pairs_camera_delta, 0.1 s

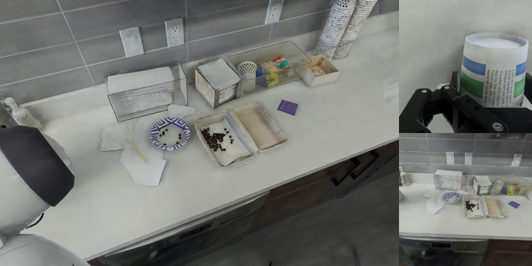R -523 166 871, 3 42 91, -98 -19 12, 78. Camera 998, 0 -60 -80

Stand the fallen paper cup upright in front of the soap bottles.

position x=+5 y=-24 z=+16 rotation rx=+1.6 ry=+0.7 rz=-1.1 grip=+1
